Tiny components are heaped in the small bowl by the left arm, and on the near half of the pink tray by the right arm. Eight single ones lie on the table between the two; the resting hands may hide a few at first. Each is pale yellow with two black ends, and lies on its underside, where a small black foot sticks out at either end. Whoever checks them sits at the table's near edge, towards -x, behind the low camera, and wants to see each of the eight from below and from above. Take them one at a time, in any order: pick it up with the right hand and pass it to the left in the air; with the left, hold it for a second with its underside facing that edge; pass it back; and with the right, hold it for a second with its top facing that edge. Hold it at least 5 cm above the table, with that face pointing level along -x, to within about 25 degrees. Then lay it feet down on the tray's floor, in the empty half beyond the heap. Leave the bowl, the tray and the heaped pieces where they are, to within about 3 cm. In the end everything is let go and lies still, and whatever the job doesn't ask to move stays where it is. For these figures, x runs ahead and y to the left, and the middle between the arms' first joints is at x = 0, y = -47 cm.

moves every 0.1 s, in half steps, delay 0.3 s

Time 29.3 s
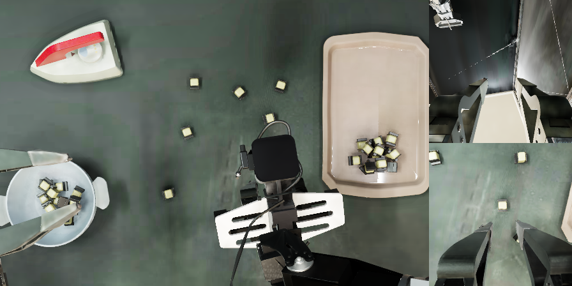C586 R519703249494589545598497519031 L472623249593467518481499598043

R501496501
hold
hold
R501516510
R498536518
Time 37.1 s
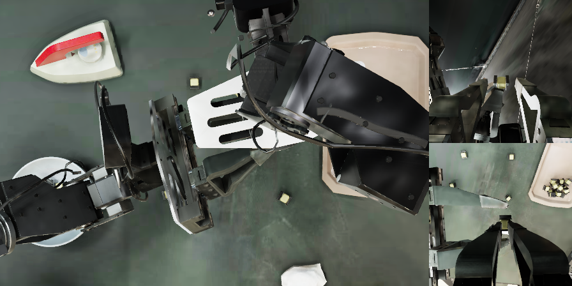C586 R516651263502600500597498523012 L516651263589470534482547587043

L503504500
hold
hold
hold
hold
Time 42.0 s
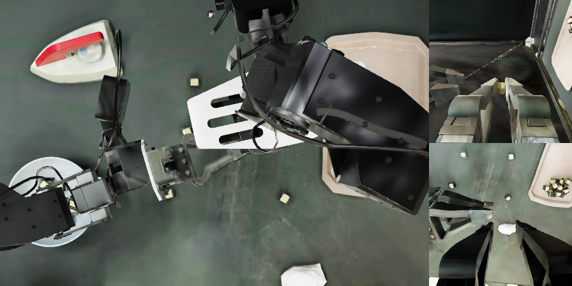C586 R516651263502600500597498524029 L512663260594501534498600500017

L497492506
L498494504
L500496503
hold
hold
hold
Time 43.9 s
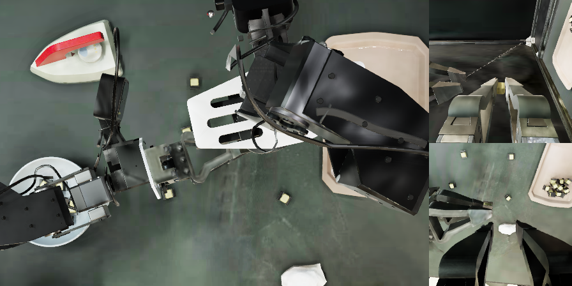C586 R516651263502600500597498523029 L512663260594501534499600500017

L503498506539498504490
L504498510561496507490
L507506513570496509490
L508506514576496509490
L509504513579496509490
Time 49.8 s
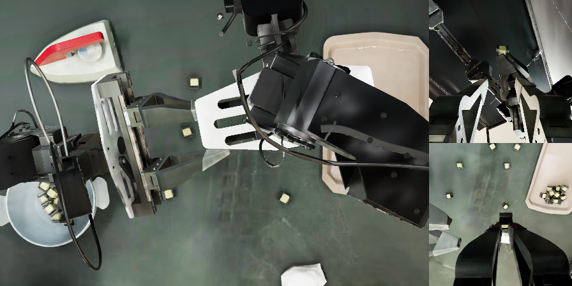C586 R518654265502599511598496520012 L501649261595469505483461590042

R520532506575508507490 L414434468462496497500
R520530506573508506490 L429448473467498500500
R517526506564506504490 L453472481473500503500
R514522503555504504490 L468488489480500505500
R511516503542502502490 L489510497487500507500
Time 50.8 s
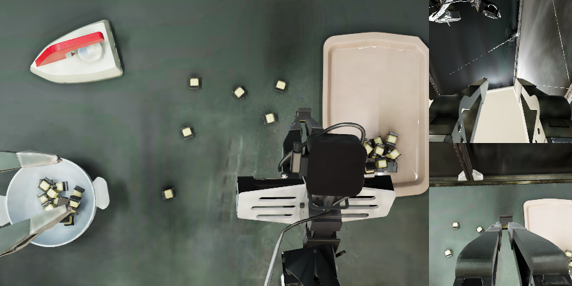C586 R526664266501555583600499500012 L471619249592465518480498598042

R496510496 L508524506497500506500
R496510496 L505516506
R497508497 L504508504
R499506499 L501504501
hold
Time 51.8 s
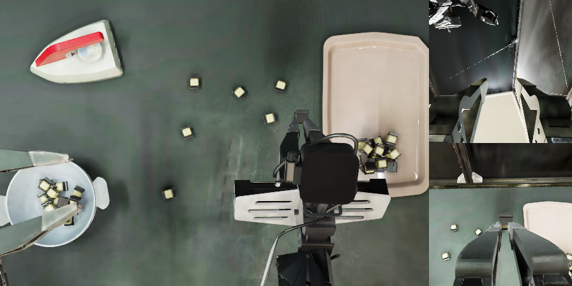C586 R525666266501553585600497500012 L472623249593468518480500598042

hold
hold
hold
hold
hold
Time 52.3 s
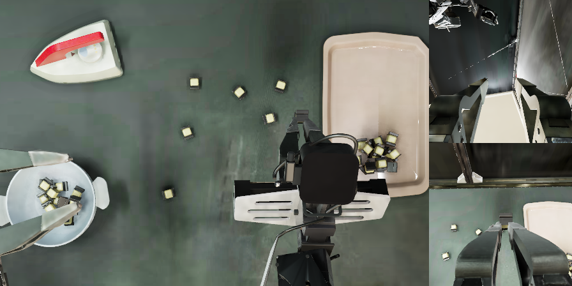C586 R525666266501553585600497500012 L472623249593467518480500598042

hold
hold
R512508508489488491490
R526518514480478481490
R546528526467468470490
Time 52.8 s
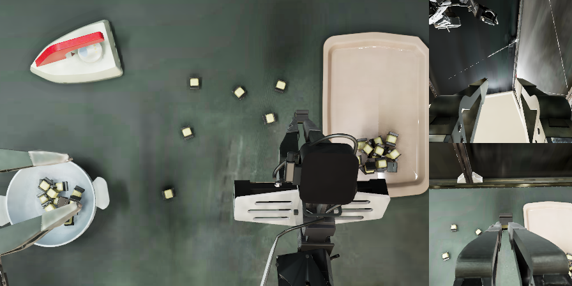C586 R525666266501553585600497500012 L472623249593467519480500598042

R558532536459462464490
R564538537455458463490
R564540537453458464490
R564540534453460464490
R562540532452460463490
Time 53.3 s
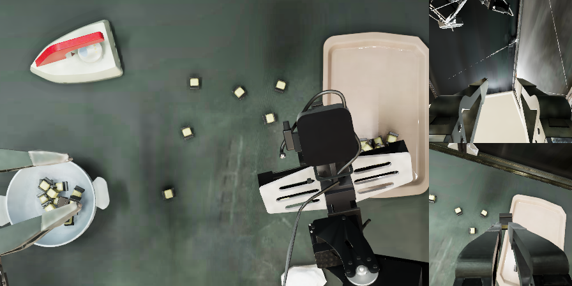C586 R533672270497569572594476526012 L472623249593467519480500598042

R561540531452460463490
R557536532453460464490
R555538533453460464490
R552536533453460464490
R554538535453462464490
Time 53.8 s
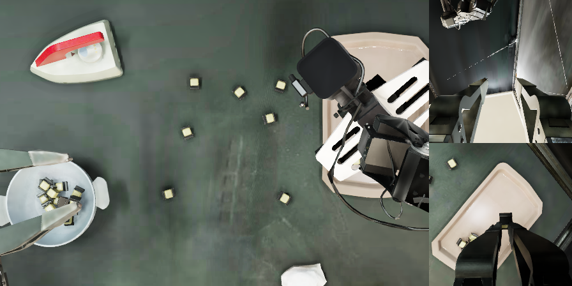C586 R548682277505590543565464567012 L472623249593467519480500598042

R552536536455460463490
R554540535455460463490
R554544535455460463490
R545558532460466469490
R540570529467472473490
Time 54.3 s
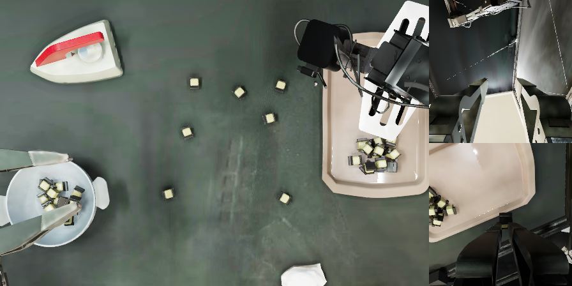C586 R562691285528595515525478594012 L472623249593467519480500598042

R520562519482484487490
R507552510493494495490
R497538508
R497532506
R499526501
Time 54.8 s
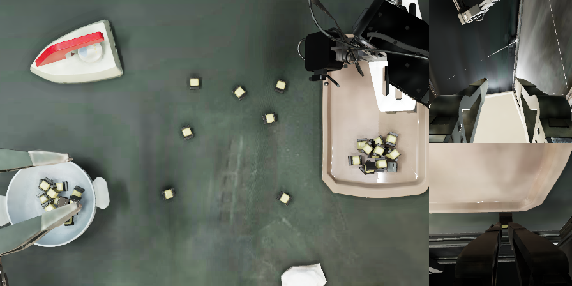C586 R571705290547588500500500600012 L472623249593467519480500598042

R500522500
R501512499
R501504499
hold
R503502497
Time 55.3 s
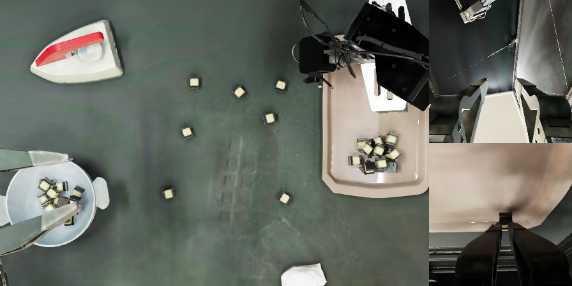C586 R570711291547588501498500600012 L472623249593467519480500598042

hold
hold
hold
hold
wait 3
R500498500500500500514
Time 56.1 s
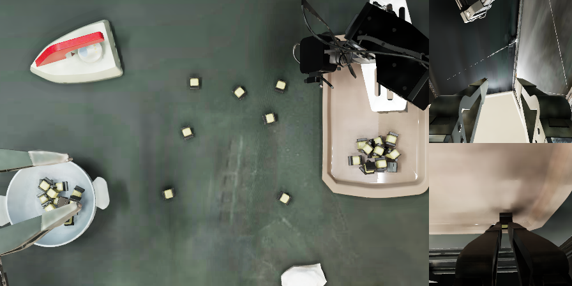C586 R570712291547588500499500600012 L472623249593467519480500598042

R500498500500500500511
R500498500500500500508
hold
hold
hold
R497472500
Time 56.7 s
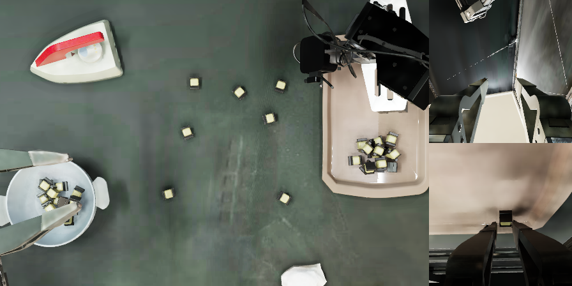C586 R570712291547589500499500600022 L472623249593467519480500598042

R497446500
R475414479505506514500
R454398458509514530500
R424428420515522549500
R406470388517528560500
R393502375520530566500
R391514372520530569500
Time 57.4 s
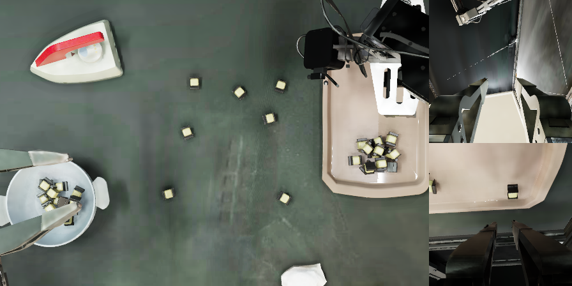C586 R567699286537593499507498600022 L472623249593467519480500598042

R395520374518530567500
R398520377520528566500
R412518393516524556500
R423516408515518549500
R445514434511512536500
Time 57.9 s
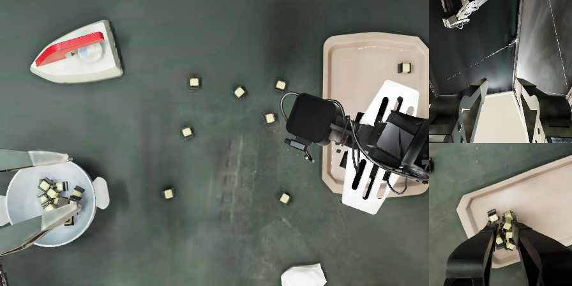C586 R546699259490599512536493593022 L472623249593467519480500598042

R457510450510504526500
R476506474507498513500
R488506487504494504500
R495506494
R496506496
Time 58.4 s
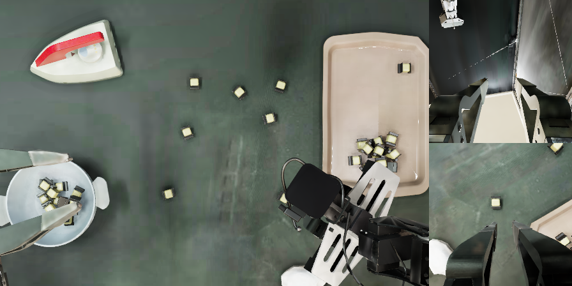C586 R532702243463590524552499586022 L472623249593467519480500598042

R497506494
R497506494
R497506494
R499506496
R499504499
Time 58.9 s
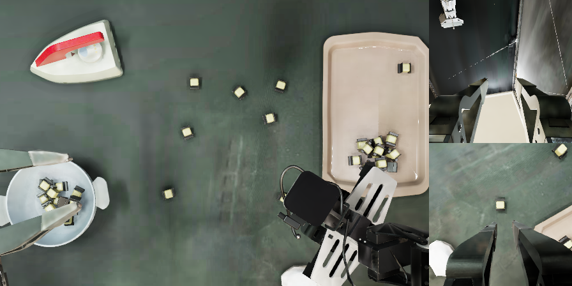C586 R531702242461589525550498586022 L472623249593467519480500598042

hold
hold
hold
hold
R491516505500502500508
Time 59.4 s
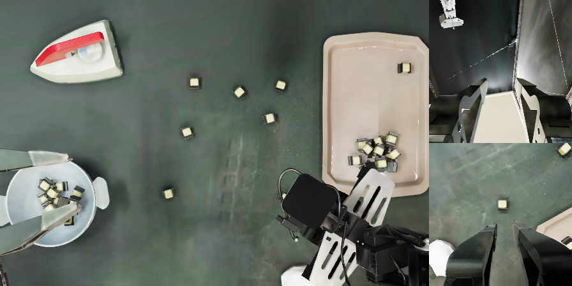C586 R531702242461589524550498587022 L472623249593467519480500598042

R483534508501502501508
R477546513501502501505
R471546516
R474534516501502501500
R478522517
R484506515
R491498514
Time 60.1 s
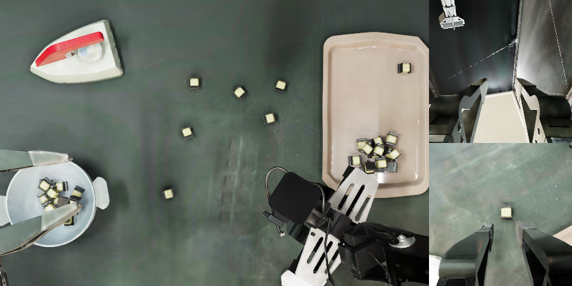C586 R528712242462589524550498586029 L472623249593467519480500598042

R492494512
R493492510
R493492510
R493492510
R495494510
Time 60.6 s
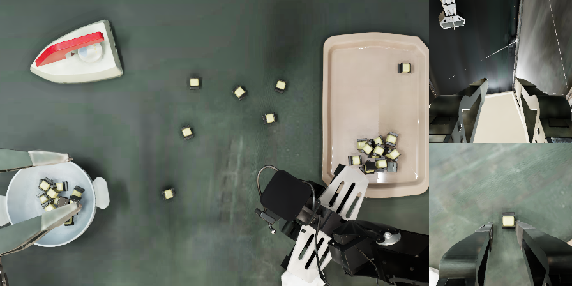C586 R527714243462589525550497586029 L472623249593467519480500598042

R498496507
R500496503
hold
R497496500
hold
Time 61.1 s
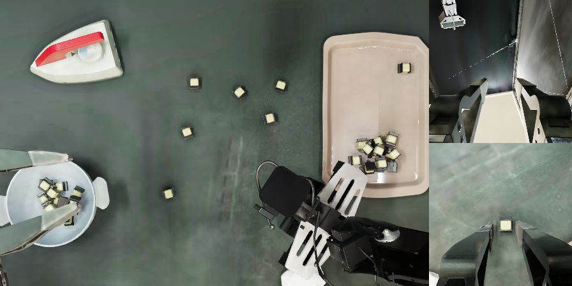C586 R526714244462589525551498586029 L472623249593467519480500598042

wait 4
R500500500500500500470
R500500500500500500470
R500500500500500500484
R500500500500500500488
R500500500500500500488
R500500500500500500488
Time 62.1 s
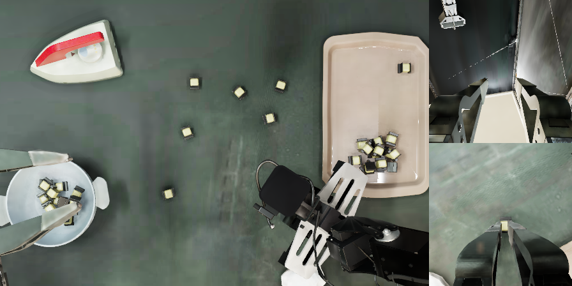C586 R526714244462589525551498586012 L472623249593467519480500598042

R500474500
R500450500
R488414516490520495490
R480394532479538489490
R474390548470556482490
R469394555466566477490
R471388551466564477490
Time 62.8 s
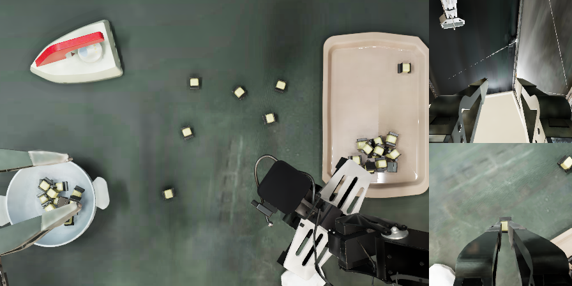C586 R525703246465590525556498583012 L472623249593467519480500598042

R474376548468558477490
R476368541473548479490 L517520506493500498500
R479366539475544482490 L532538511485500498500
R483384529481536485490 L558568512473500495500
R486400526484530488490 L576592515465502491500
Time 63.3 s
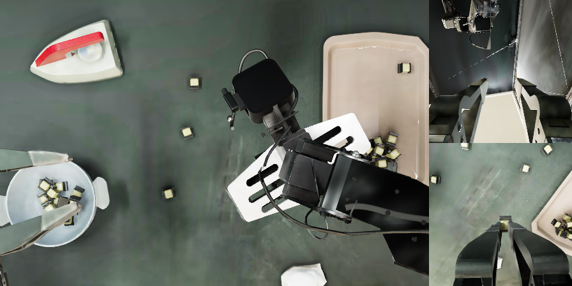C586 R519676257489599513587503549012 L472623250593467519480500598042

R489430518488520490490 L586600516461502490500
R492450512492516491490 L585598522459500488500
R495474507496510496490 L591588522461500490500
R498490504 L598582524464500490500
L598548527473500492500
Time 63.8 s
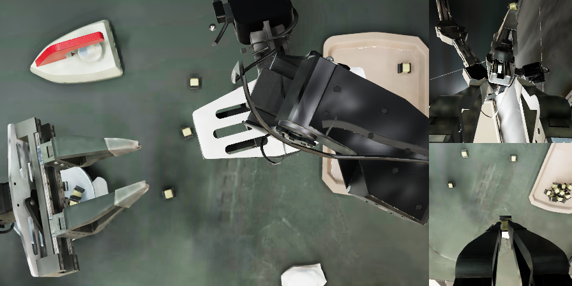C586 R516653263500600501596499527012 L486641254591470527480524595042

L594518525482500492500
L574492522492500494500
L556482514
L544478509
L539476504
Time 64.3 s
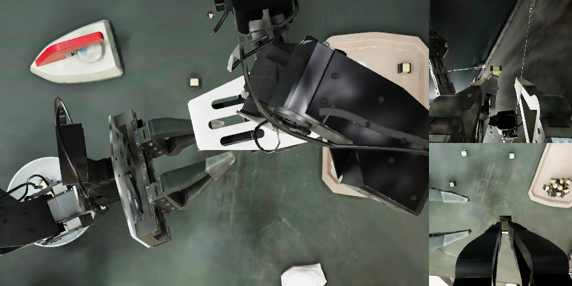C586 R516651263501600500597499524012 L506656261589473535480546587042

L532476503
L527476500
L516480496
L509482492
L505482490
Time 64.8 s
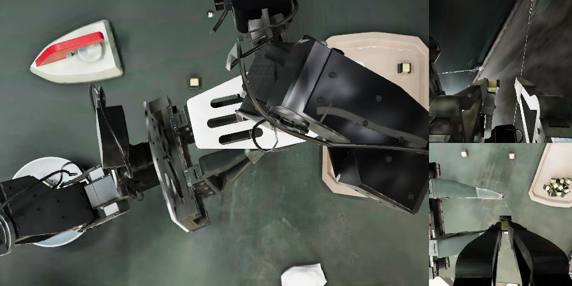C586 R516651263502600500597499524012 L515654264589473536480547586042

L505482490
L503484489
L503484489
L502484490
L500484494
L499488499
L499488499
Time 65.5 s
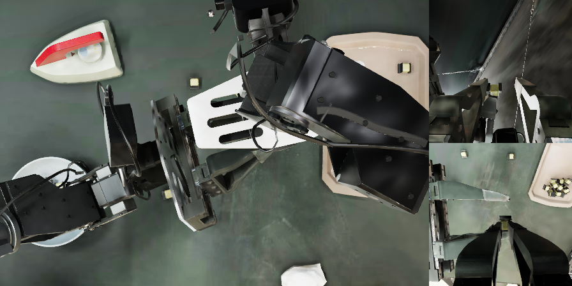C586 R516651263502600500597498524012 L517654264589473536480547586042

L499490499
L500492500
L500494500
hold
hold
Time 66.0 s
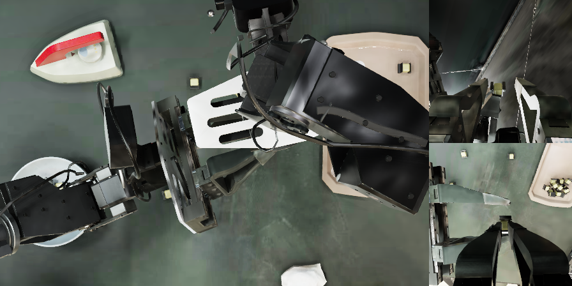C586 R516651263502600500597498524012 L517653264589472535481547586042

hold
hold
L499502501500500500466
L499500501500500500466
L500502500500500500479
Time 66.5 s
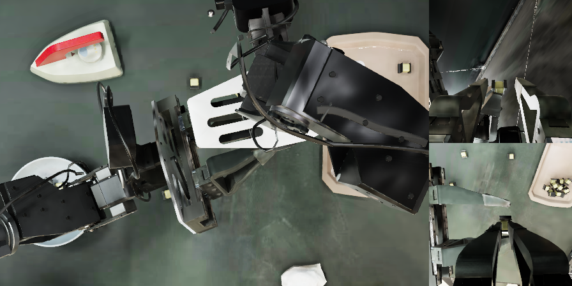C586 R516651263502600500597498524012 L517652264589471535481547586042

L499502501500500500492
L499502501500500500492
L499502501500500500492
hold
hold
L499502501
L499502501
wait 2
R500500500500500500519
R500500500500500500519
R500500500500500500514
L501506501
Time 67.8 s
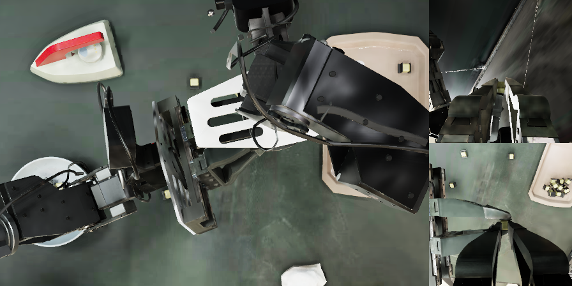C586 R516651263502600500597499524013 L517652263589471534482547587017

L501508501
L501506501
L501506501
L502528490496500501490
L504548480490502501490
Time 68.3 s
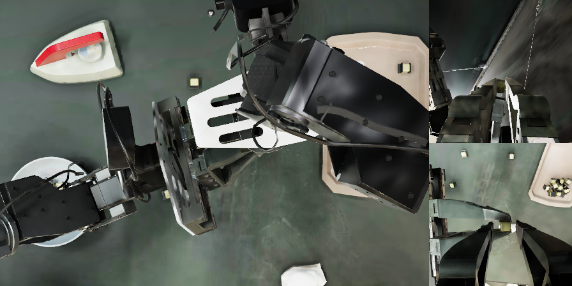C586 R516651263502600500597499524029 L517651263589470534482546587017

L498548477462508497490
L494538481437512493490
L489526488422514493490
L483510494421514491490
L483500494421514491490
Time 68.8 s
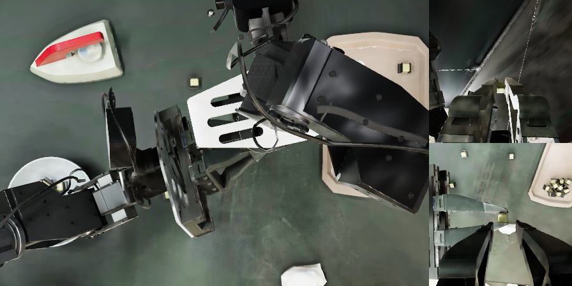C586 R516651263502600500597499524029 L516658262590475537484560579017

L482500498424514491490
L483500499434512493490
L484500504444510495490
L487496504459508497490
L489496502470506497490
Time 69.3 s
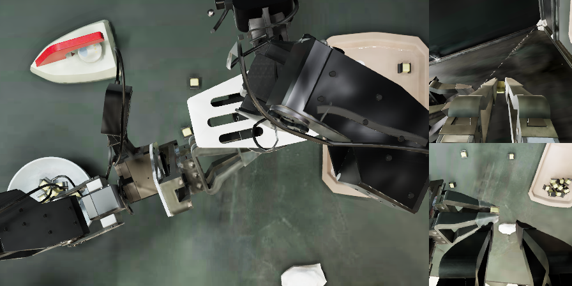C586 R516651263502600500597499524029 L514662260593494537496596527017

L491492502486502497490
L496492501
L497490500
L496490501
L496490501
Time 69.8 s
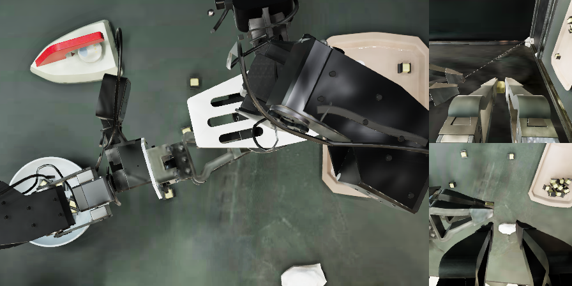C586 R516651263502600500597499524029 L512664260594502534498600500017

L497490503
L499492501
L499494501
L499496501
hold
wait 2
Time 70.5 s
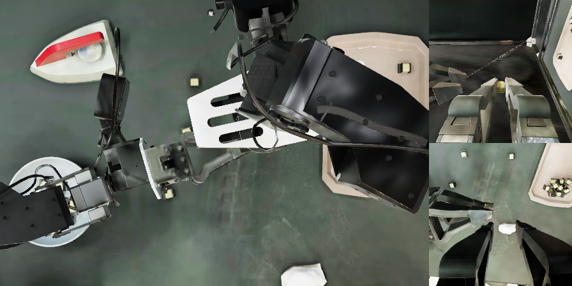C586 R516651263502600500597499524029 L512662260594501534499600500017

hold
hold
hold
hold
hold
hold
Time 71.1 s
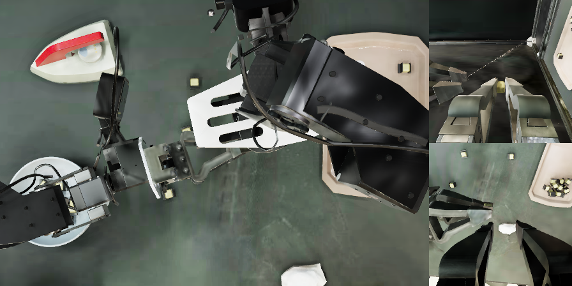C586 R516651263502600500597499524029 L511662260594501534499600500017

hold
hold
hold
hold
L501498504520500504490
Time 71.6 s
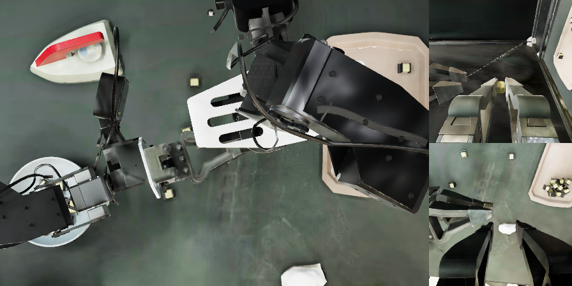C586 R516651263502600500597499524029 L511662260594501534499600500017

L504498504538498506490
L504498510559496508490
L507504513570496509490
L508508514575494510490
L509506516576494509490
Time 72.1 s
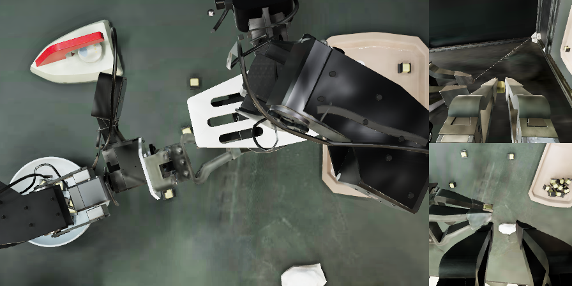C586 R516651263502600500597499524029 L512661260594497534498599517017

L511502515578494507490
L511504515578496507490
L509502516578496507490
L509504516576496509490
L511504515576496509490
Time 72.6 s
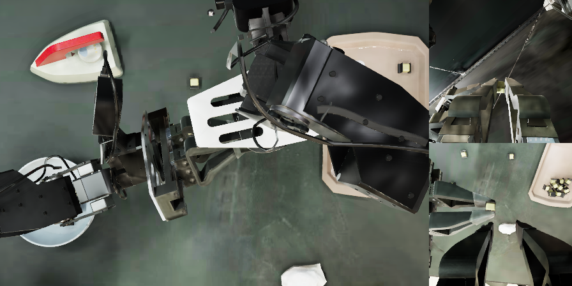C586 R516651263502600500597499524029 L512660263594483530491571570017

L511504515578496507490
L511504515578496507490
L511504515576496509490
L511504515576494509490
L511500512576496509490
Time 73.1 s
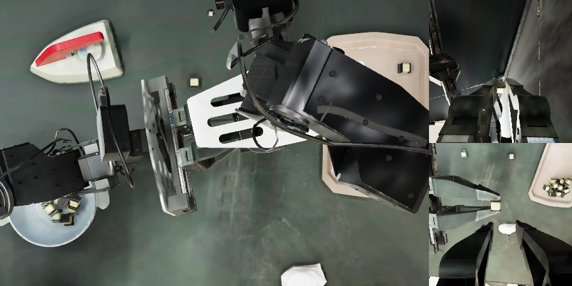C586 R516651263502600500597499524029 L514659265594472518485515598017

L511488503558496507490
L512478495538498506490
L510472491520498504490
L508460488507500499490
L506464489
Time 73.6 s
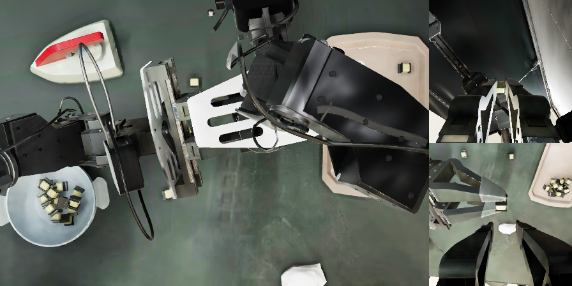C586 R516651263502600500597499524029 L515658267596471505483459590017

L508470488
L508480488
L507484490
L506486495
L504488496
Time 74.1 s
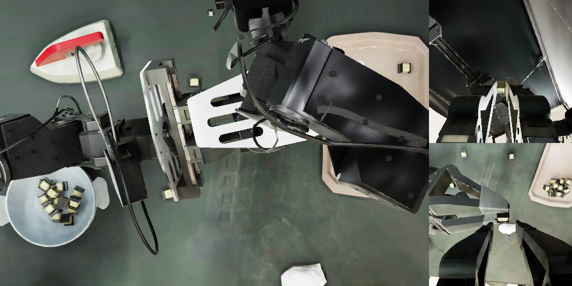C586 R516651263502600500597499524029 L515653266596472504483453587017

L504490496
L504488496
L504492496
L504492496
L503496497
L500498500
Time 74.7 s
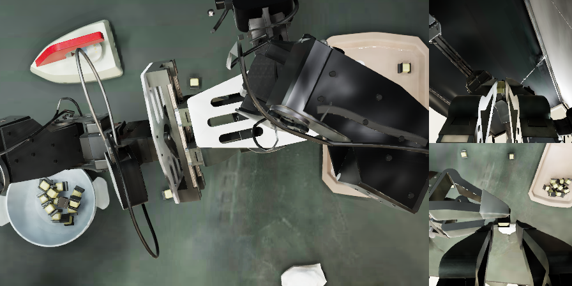C586 R516651263502600500597499524029 L516652265596472504483453587017

hold
hold
R500500500500500500470
R500500500500500500470
R500500500500500500484
R500500500500500500488
